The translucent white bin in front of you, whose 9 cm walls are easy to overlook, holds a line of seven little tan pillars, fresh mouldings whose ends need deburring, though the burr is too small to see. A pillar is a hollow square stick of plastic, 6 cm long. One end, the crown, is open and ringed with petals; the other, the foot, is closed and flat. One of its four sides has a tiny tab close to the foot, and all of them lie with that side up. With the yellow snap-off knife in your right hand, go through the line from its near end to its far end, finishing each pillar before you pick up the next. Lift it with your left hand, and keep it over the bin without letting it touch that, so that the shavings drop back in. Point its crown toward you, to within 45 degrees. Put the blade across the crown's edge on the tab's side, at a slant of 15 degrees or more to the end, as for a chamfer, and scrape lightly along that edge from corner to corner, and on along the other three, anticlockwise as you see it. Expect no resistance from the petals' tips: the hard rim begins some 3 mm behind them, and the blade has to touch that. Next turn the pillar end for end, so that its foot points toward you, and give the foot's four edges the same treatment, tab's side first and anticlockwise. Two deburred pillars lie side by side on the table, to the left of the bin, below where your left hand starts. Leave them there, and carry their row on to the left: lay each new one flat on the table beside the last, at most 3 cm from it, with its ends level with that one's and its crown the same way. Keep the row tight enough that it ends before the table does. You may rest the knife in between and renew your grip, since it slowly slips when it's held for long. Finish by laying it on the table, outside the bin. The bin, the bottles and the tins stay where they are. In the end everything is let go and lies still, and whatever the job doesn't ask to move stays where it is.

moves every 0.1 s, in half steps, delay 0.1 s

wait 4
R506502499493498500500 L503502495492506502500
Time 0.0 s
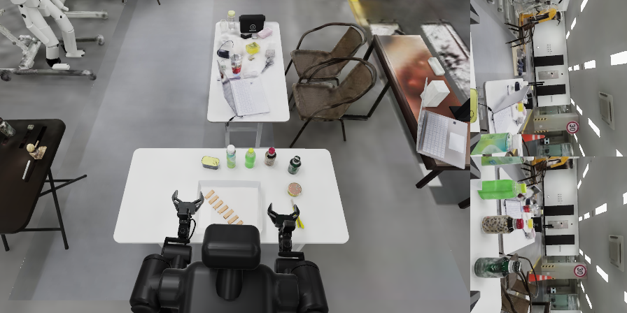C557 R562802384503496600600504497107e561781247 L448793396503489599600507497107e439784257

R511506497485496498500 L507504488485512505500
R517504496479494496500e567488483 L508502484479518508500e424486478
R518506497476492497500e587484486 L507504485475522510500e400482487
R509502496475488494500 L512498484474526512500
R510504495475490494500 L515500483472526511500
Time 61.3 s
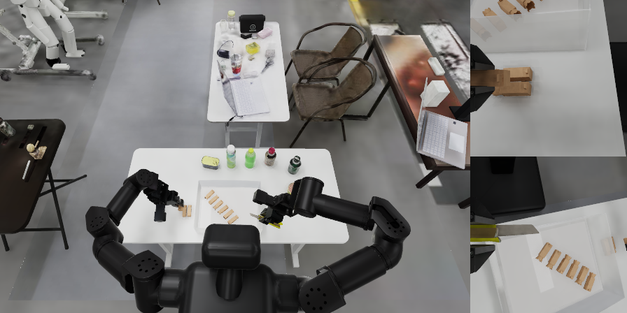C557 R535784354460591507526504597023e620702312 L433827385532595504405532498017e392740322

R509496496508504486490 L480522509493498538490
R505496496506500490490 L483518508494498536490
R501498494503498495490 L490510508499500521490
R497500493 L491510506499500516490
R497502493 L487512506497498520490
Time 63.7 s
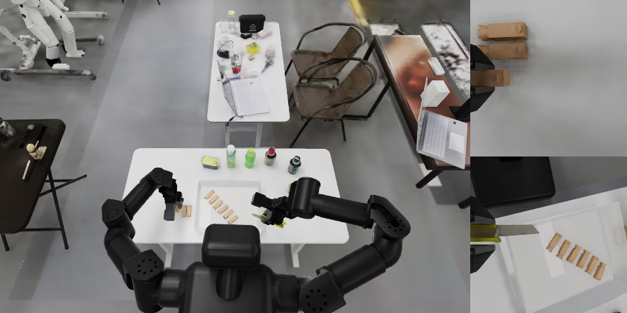C557 R536784354467594512527497596023e619701313 L428837385499600500400499496017e400742328

L499530483
L500522493
L500518496
L501512498
L501508498
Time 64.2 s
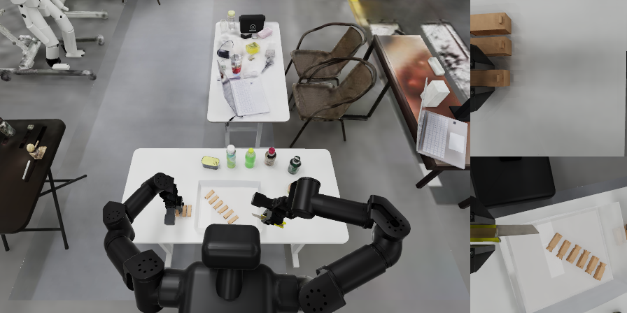C557 R536784354467594512527497596023e619701313 L428842383499600499400499497017e399744327

L501504498501500498514
L499502497501500498508
L498502496500500500506
hold
hold
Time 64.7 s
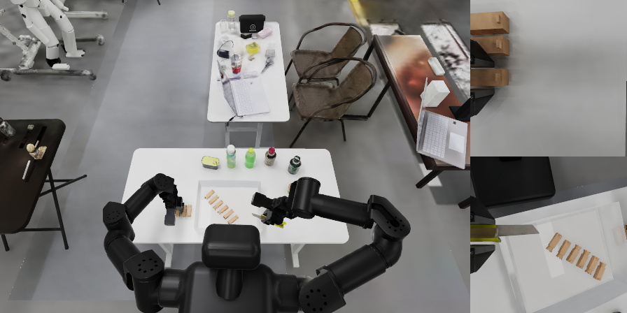C557 R536784354467594512527497596023e619701313 L428843383500600500400500497025e398743326

hold
L500474500
L502448501
L505416503501504498506
L511398502501510498505
L534398502503516499500
L556408497503520499500
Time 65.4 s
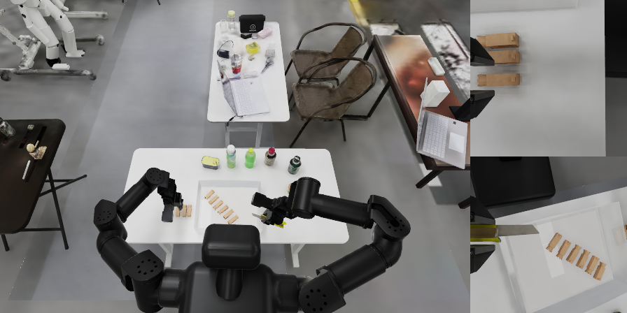C557 R536784354467594512527497596023e619701313 L430823382499600499400499502029e394738326

L569440491501518498500
L567468490500516500500
L570480487500514500500
L574486487500514500500
L574492487500514500500
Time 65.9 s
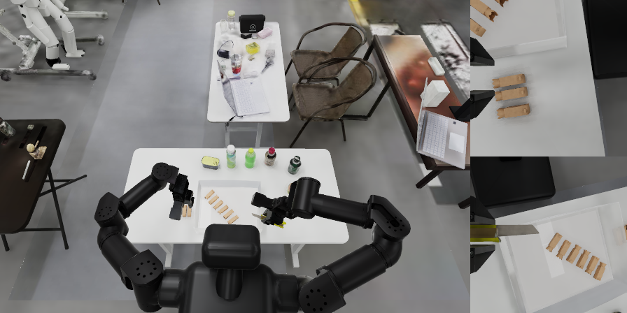C557 R536784354467594512527497596023e619701313 L447814379499600500401499515029e397736330

L574496487500514500500
L571500488500514500500
L574504487501514498500
L572504486499514497500
L571508485500514500500
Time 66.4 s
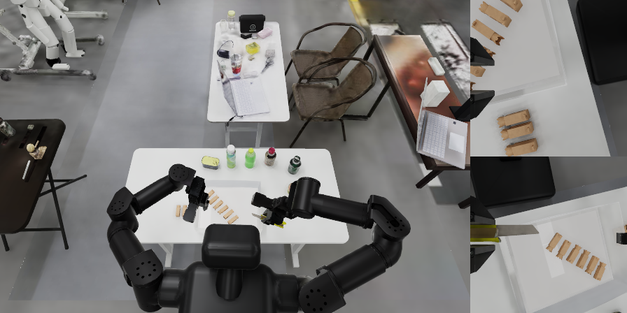C557 R536784354467594512527497596023e619701313 L466814376500600500404500527029e406738335

L571510488499514502500
L568512488500514500500
L566514489500514500500
L568518488500516500500
L547514492500512500500
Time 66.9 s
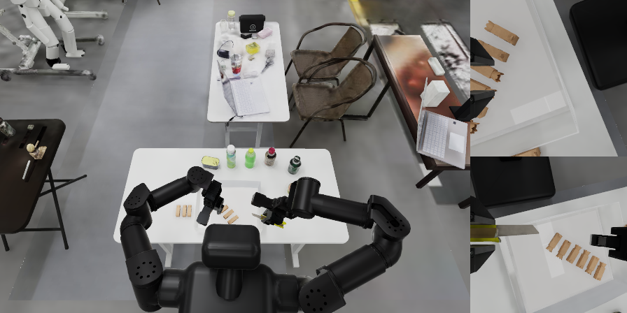C557 R536784354467594512527497596023e619701313 L483818373500600500408500539029e418740340

L540514492500514500500
L544520494500518500500
L551522490500520500500
L540522492499518502500
L532522494499520502500
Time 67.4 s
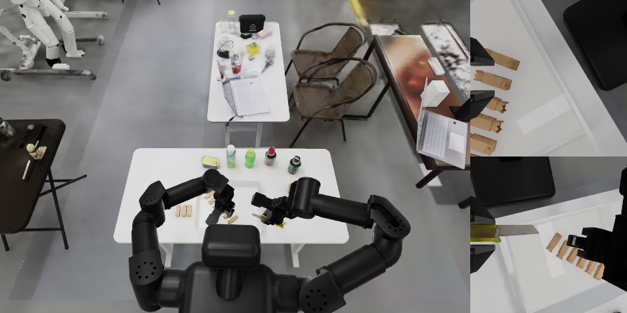C557 R536784354467594512527497596023e619701313 L494823371500600500414500552029e429741343

L528522496500520500500
L521522497500520500500
L517520496499518502500
L508512498501510503500
L506510499502512501500
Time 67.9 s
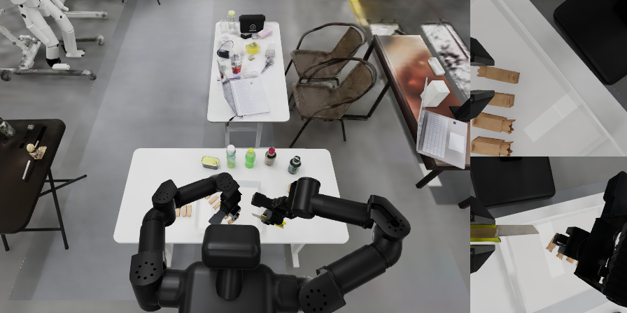C557 R536784354467594512527497596023e619701313 L500828371500600500423500564029e438741345

L504514500500514500500
L507510497500512500500
L503510499500512500500
L501512498500516500500
L501508498499512502500
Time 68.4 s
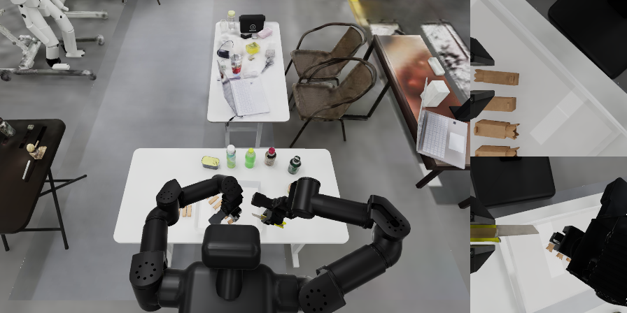C557 R536784354467594512527497596023e619701313 L501831371500600500432500573029e441741345

L501506498499510502500
L500508500500512500500
L498506499502508501500
hold
hold
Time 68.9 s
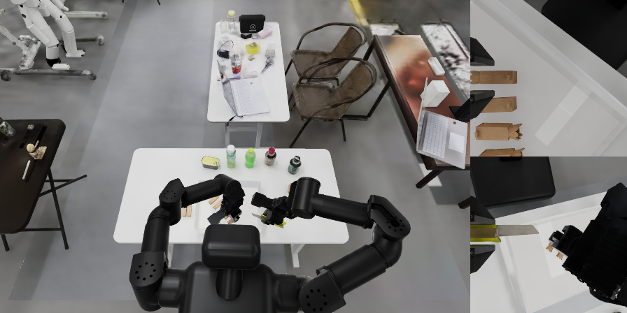C557 R536784354467594512527497596023e619701313 L501832371500600501436499577029e444740345

hold
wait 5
L503516502
L505530503
L502536501
L499534502
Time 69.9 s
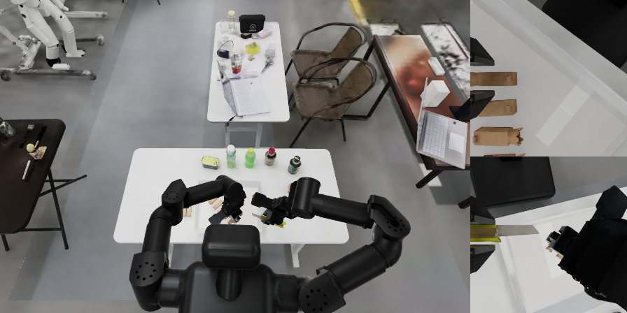C557 R536784354467594512527497596023e619701313 L502837371500600501437499577029e446741345

L497528501
L498522499
L498514499
L498510499
L497506501500500500471
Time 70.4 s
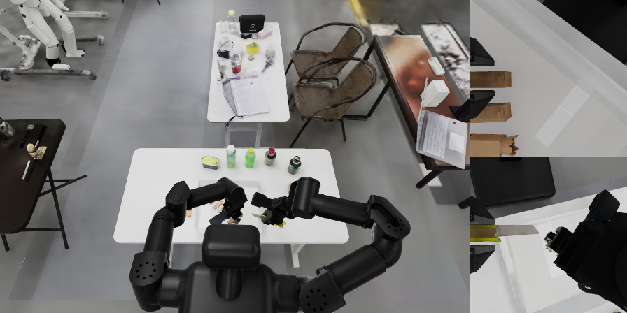C557 R536784354467594512527497596023e619701313 L502841371500600501437499577029e448742344

L497504501500500500471
L497502501500500500482
L497502501500500500484
L497502501500500500484
L497502501500500500484
L497476501
L497452501
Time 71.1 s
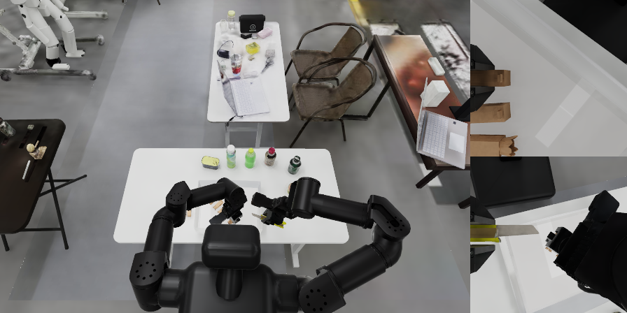C557 R536784354467594512527497596023e619701313 L502840370500600500437499578017e445742345

L499440506502496489490
L500440507503492480490
L496442507504486472490
L500442507503484464490
L497446505503484462490
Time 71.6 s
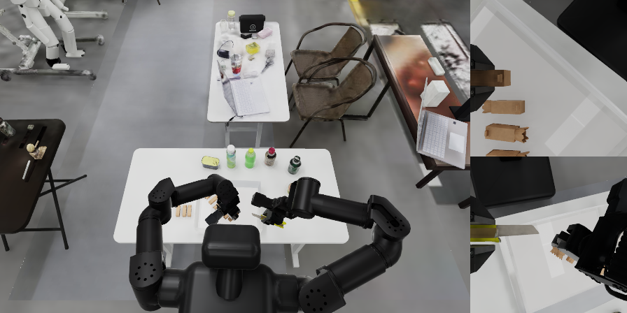C557 R536784354467594512527497596023e619701313 L502825372518598503431510572017e429739344

L499448502502486463490
L496452502502486463490
L498452503500484462490
L494454501497484463490
L496454502497486463490
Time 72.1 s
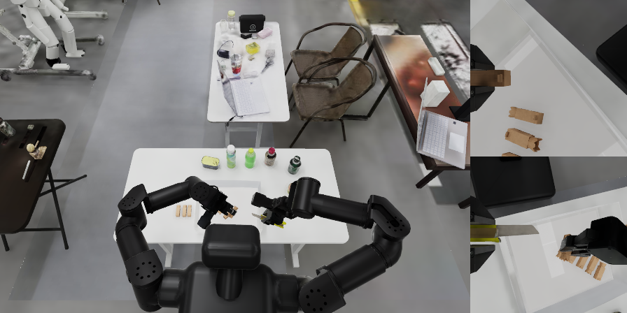C557 R536784354467594512527497596023e619701313 L502813372550586508430535563017e408739336

L494458506499488464490
L495458504497488463490
L493460503495488462490
L493462503494488464490
L493464503494488464490
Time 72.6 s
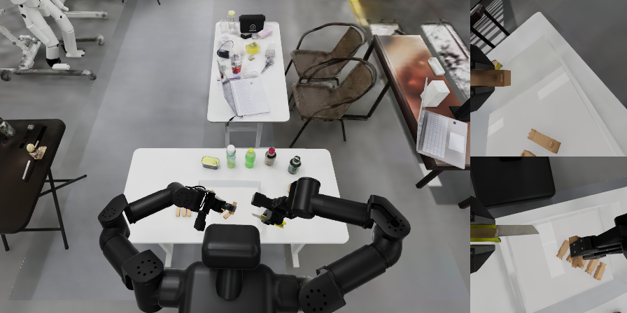C557 R536784354467594512527497596023e619701313 L502802373575565512440559554017e395739326

L496464502494490464490
L493466503492490464490
L493466503493492462490
L493468503493492462490
L493470503490492463490
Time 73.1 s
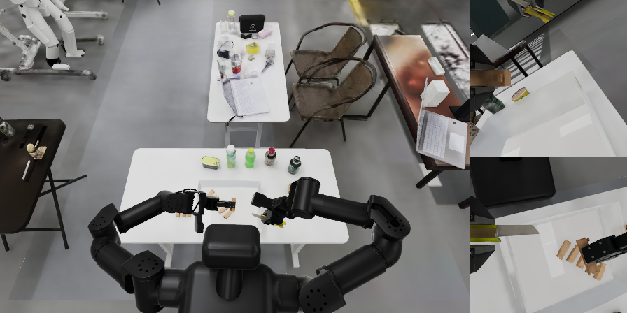C557 R536784354467594512527497596023e619701314 L502791373592536515461580546017e389741318

L493472503490494463490
L492476505490494463490
R491500499 L494480506490496463490
R482500498 L495482504490498463490
R473500497 L498484503490498463490
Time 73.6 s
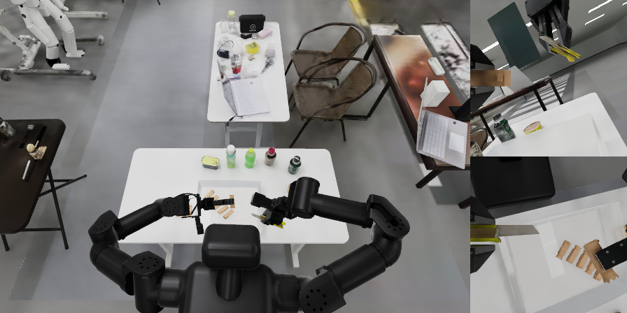C557 R535784353467594512528498596023e618701315 L501784374599503516491592538017e389745315

R469502500 L496486502490498463490
R467502500 L497490501491500469490
R467502500 L499494502491502476490
R467502500 L499498502449510480490
R468502502 L499504502407518482490
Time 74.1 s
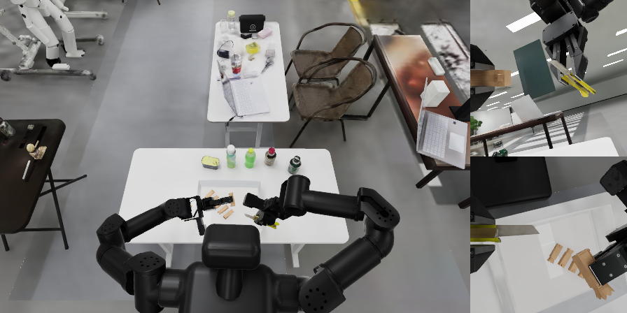C557 R527785353467594512528498596023e613700322 L501780373597480516518597517017e394750317

R468502502 L497500505397522483490
R467502503 L498502503397522483490
R468502506 L499506502405522486490
R481502504 L499508502441514492490
R481502504 L501508498448512493490
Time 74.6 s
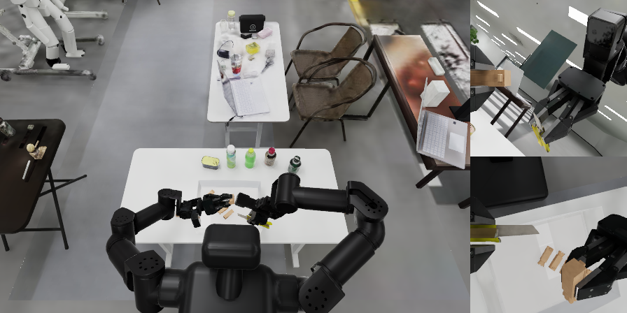C557 R520785354467594512527498596023e608700327 L501780374597480516526573437017e401751323

R486500503 L498502499453510492490
R481500504 L500506493448514493490
R488500504 L499504497450512493490
R481500504 L503504492443514490490
R485500505 L501502494449512492490
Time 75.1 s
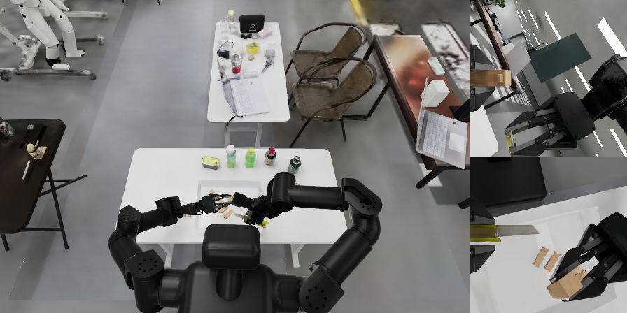C557 R517786355467594512528498596023e604700330 L501780376596479517523531408017e402750325

R481500507 L501504491438516490490
R490500505 L498500496451512491490
R484500507 L501500491438514490490
R488500504 L498498499452510494490
R487500506 L500494493441514489490
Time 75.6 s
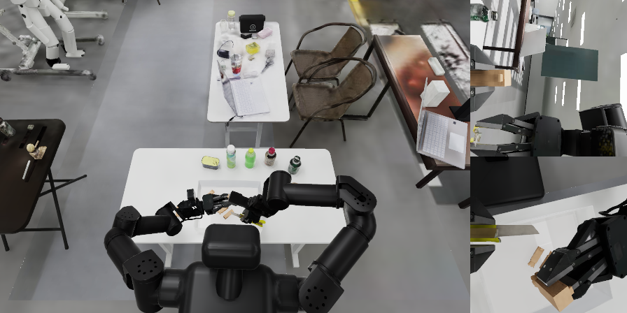C557 R513786356467594512527498596023e601700333 L501781374597480516512482402017e398746324

R486500508 L499496502421516486490
R487500506 L499492497441514489490
R487500506 L500488500437514487490
R489500507501502498490 L498492503413518484490
R491500506 L499490502439514488490
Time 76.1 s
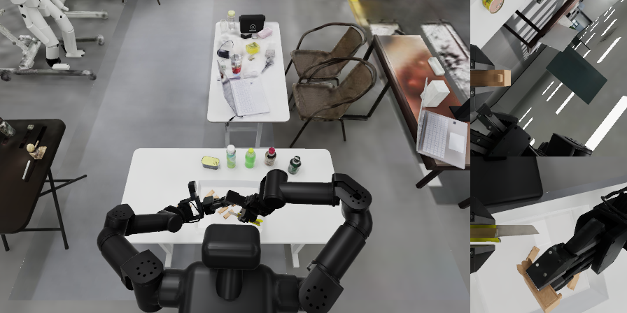C557 R510787357467594512528497596023e598700335 L501782374597480516494422438017e395741325

R491500506 L500488504436514489490
R490500508 L500494504408520485490
R492500505 L497490508445512489490
R497498501 L499492509489502498490
L500498504
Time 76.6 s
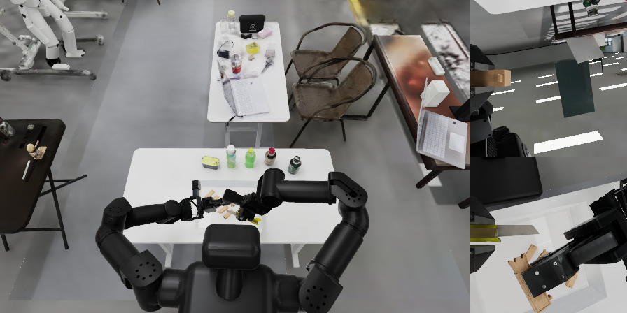C557 R509787358468594512528497596023e596700336 L501781374597479516482403482017e394737327

hold
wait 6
R502498508
R502498515
R503496521
R503496518
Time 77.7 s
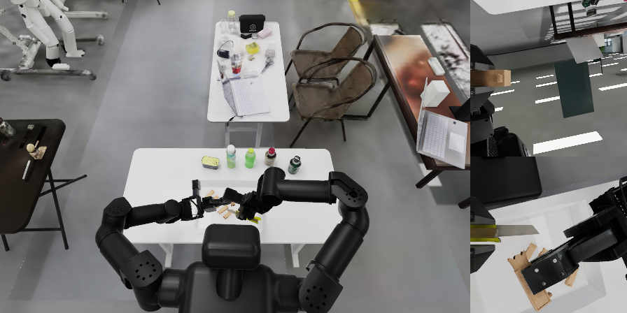C557 R509786360468594512528497596023e596700336 L501781374597479516482403482017e394737327

R502496513
R500496512
R502496513
R501498510
R501498510
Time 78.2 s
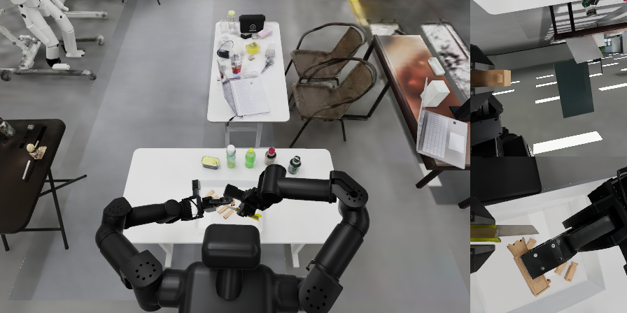C557 R510786363468594513528497596023e596699336 L501781374597479516482403482017e394737327

R503498511
R502498508
R500498504
hold
hold
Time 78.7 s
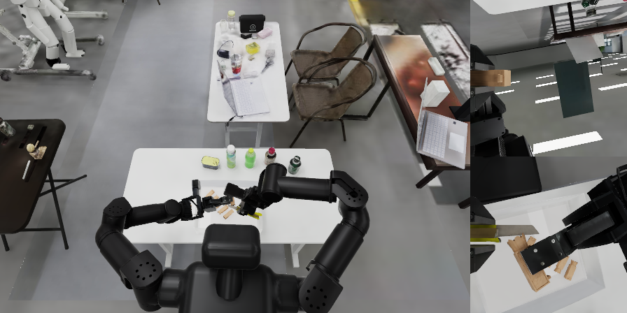C557 R510785364468594512528497596023e596699336 L501781374596479516482403482017e394737327

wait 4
R500504504
R501510506
R502514504
R505516503 L500500496
R505516503 L500500496
R505518503
R506520506504496505490
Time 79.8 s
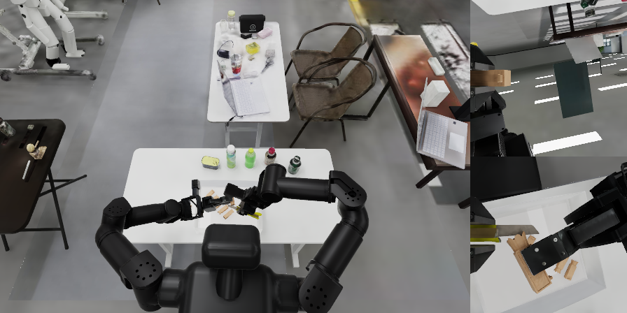C557 R510788365467594512528497596023e597701335 L501781375596480516483403482017e394737327

R506520509507492507490
R505520503513486513490
R503518499519482519490
R503518492518480521490
R502522485516478519490
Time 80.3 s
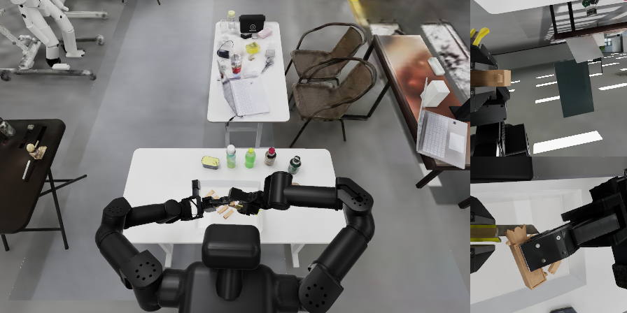C557 R509791368453585521514484598023e604706331 L501781374597479516482403482017e394737327

R502520489518478521490
R504520490515478521490
R504520493515478521490
R506520499516480519490
R504518500516480519490
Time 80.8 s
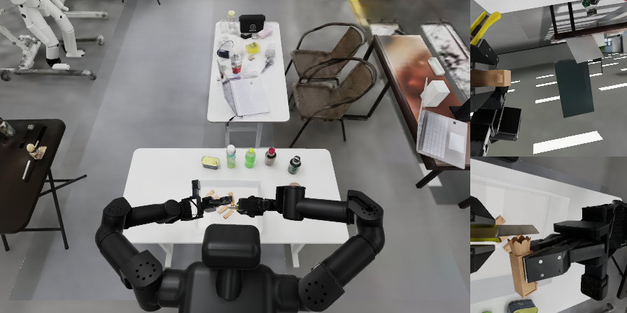C557 R508792370432570524498466594023e613713323 L501781374597479516482403482017e394737327

R502516504516478519490
R500514507516478519490
R499514509516480519490
R501514503508488510490
R497512501505492508490
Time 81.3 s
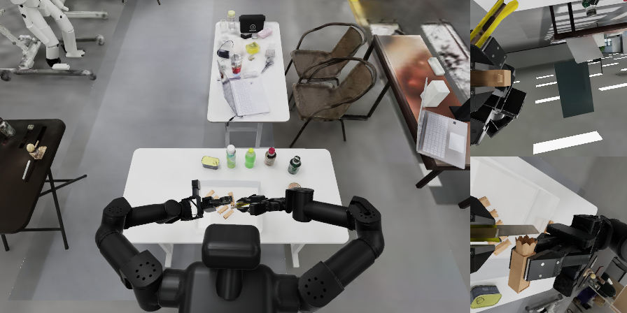C557 R508794373419554521489450586023e614719321 L501781374597479516482403482017e394737327

R490502501508488510490
R492504505506492509490
R493502503
R494500501
R494498499
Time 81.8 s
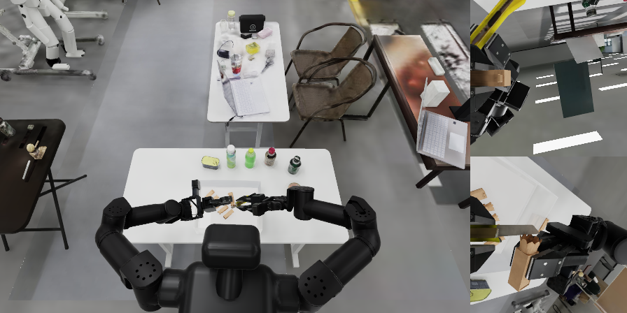C557 R507793375415549520488445583023e612722322 L501781374597479516482403482017e394737327

R494498499
R494498499
R493498500
R494498499
R496496500
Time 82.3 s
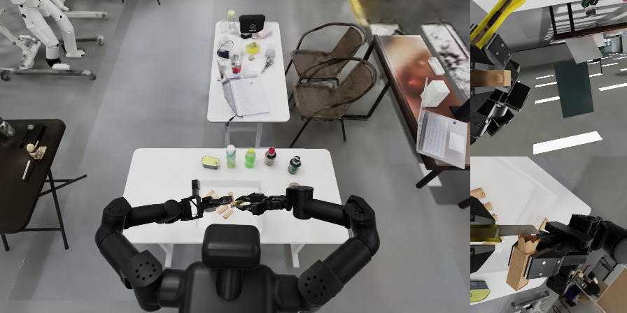C557 R506793375415549519487446583023e612722323 L501781374597479516482403482017e394737327

R497496498
R497496498
R497496498
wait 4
R499500502
hold
hold
R499500502
R501500503
R505498503
R510498504
R514498504
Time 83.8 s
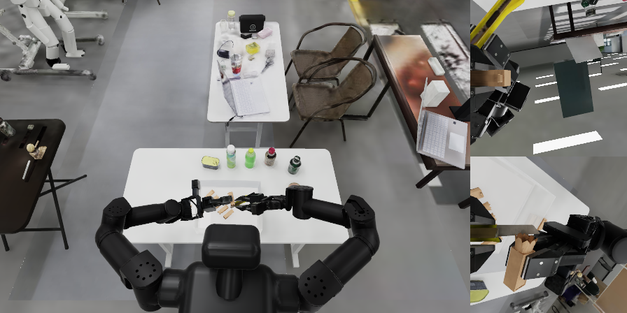C557 R506793375414548518487446583023e612721322 L501781374596479516482403482017e394737327

R517498506
R519498507
R520496505500500493490
R522496507500500486490
R521496497497500475490
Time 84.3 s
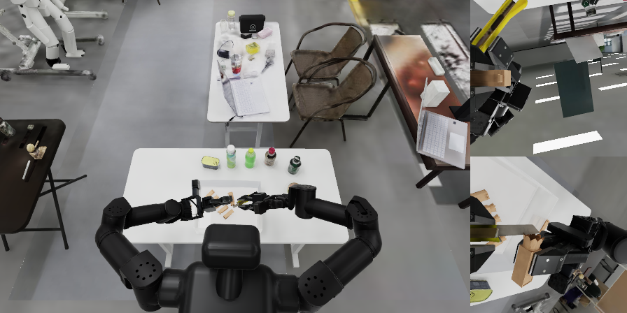C557 R510792375417552518484447583023e613719321 L501781374596479516482403482017e394737327

R521498489497498467490
R515492483497496463490
R515492483497496463490
R510486485497496463490
R507486488495496462490
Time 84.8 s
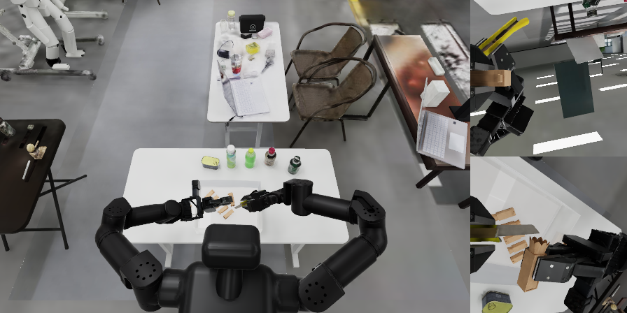C557 R514790374437576515469457585023e612709323 L501781374597480516482403482017e394737326

R503484492497494463490
R501482498497494463490
R498484503497496467490
R493486507498496473490
R496496507500498486490
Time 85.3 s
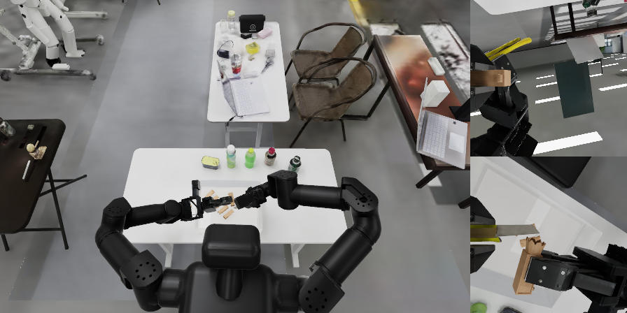C557 R514786374462592511456472585023e604699330 L501781374597480516482403482017e394737327

R496502507
R501508503
R501508503
R501506503
R501506503
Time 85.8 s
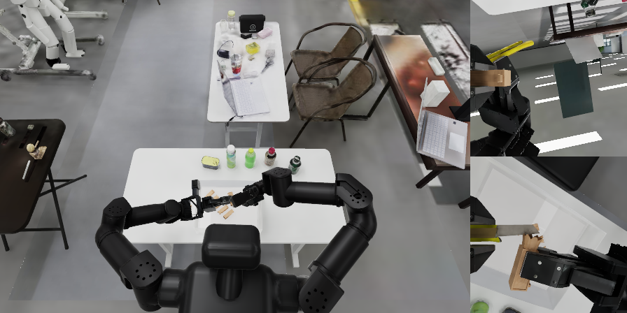C557 R513786375463592511455472585023e601697332 L500781374596480516483403482017e394737327

R502506501
R503504502 L502500497
R503504502 L502500497
R503504502
R503504502
R503504502
R503504502
R503504502
R503504502
R503504502
R503504502
R503504502
R502500501
R502496501
R501492498
R501488498
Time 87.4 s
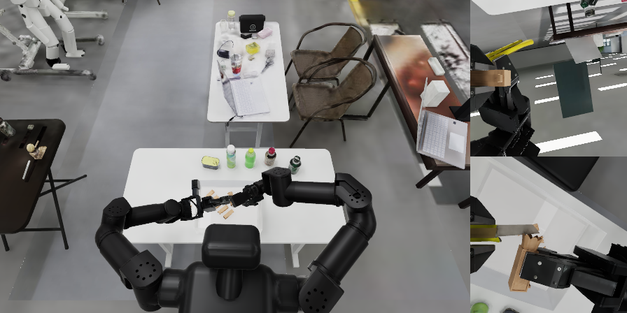C557 R513786375464592511456473585023e601697333 L500781374596479516482403482017e394737327

R498484499
R500484500
R501486498495502504490
R499488497489506507490
R505500492479512511490
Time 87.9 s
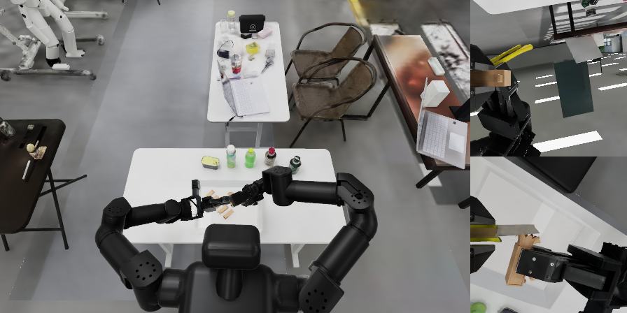C557 R512783374461592507457475587023e602697332 L501781374596479516482403482017e394737327

R508510484472514515490
R513520475465516514490 L498502503
R510520476465516514490 L498502503
R505516477464514516490 L498500503
R505518477464516516490
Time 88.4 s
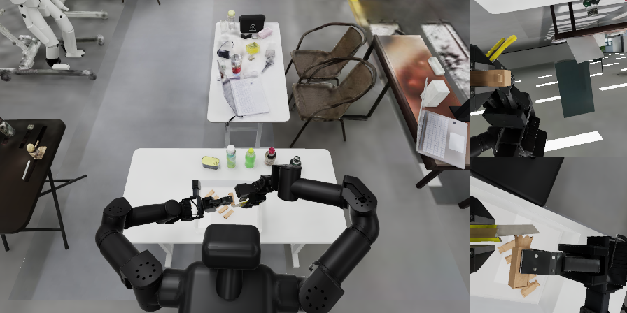C557 R513784369448585488471496596023e605703330 L501781374597479516482403482017e394737327

R501518479465516514490
R499516478465514514490
R497514482466514517490
R497516482464516516490
R496516483465516514490
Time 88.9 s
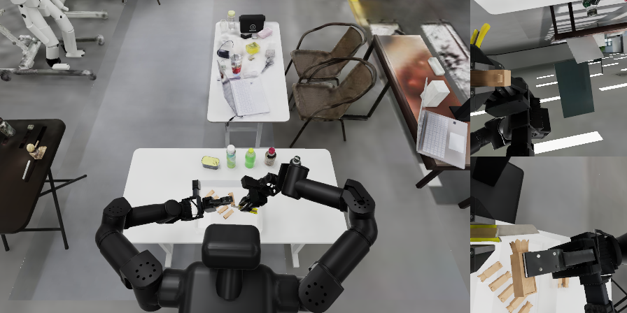C557 R511786365434570473484522596023e606710330 L501781374597479516482403482017e394737327

R495514485465514514490
R496512488471510513490
R498512492475508510490
R499510497485504505490
R502510501
